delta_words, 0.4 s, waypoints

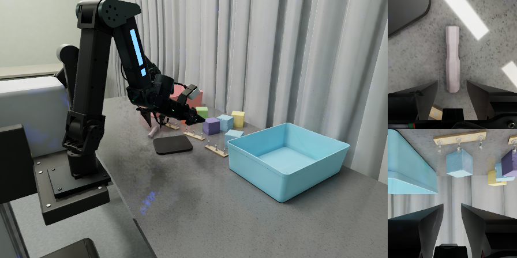R 22 314 838, 80 46 40, -45 1 89, 24. L -183 442 1096, -1 100 0, -98 -1 19, 47. Camera 470, 0 39 92, 100 1 0

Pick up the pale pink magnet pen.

R right 0 tipaway 0 close 1 L down 10 tipaway 0 close 1
